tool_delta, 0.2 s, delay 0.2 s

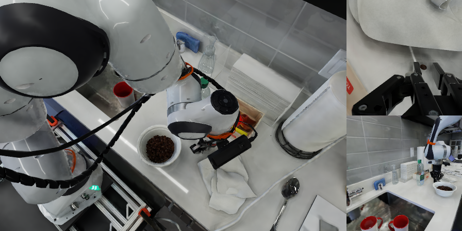R 123 805 266, -1 100 -1, -86 -1 -51, 22. Camera 822, 1 90 45, 100 -1 0

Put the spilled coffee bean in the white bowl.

R502499504500500500499
